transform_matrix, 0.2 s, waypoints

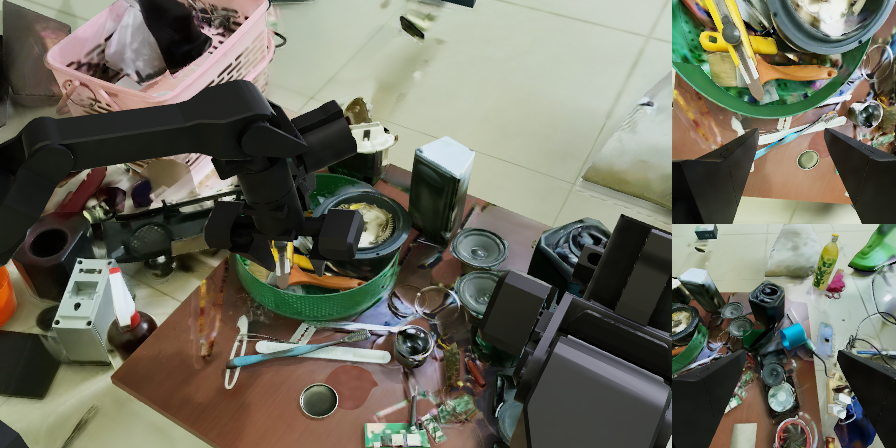R 350 -313 275, 75 0 -66, 0 -100 0, 85. L 387 46 114, 12 -13 -99, 29 -94 16, 60. Camera -63 -294 769, 59 37 -72, 53 -85 0
right matrix: 0.662 0.001 0.750 0.350 -0.001 -1.000 0.001 -0.313 0.750 -0.001 -0.662 0.275; gripper: 0.085
left matrix: 0.950 0.290 0.118 0.387 0.304 -0.944 -0.126 0.046 0.075 0.155 -0.985 0.114; gripper: 0.060

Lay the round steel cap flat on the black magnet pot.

right matrix: 0.661 0.000 0.750 0.350 -0.002 -1.000 0.002 -0.313 0.750 -0.003 -0.661 0.275
left matrix: 0.997 0.017 0.082 0.369 0.025 -0.995 -0.097 0.020 0.080 0.098 -0.992 0.096; gripper: 0.062
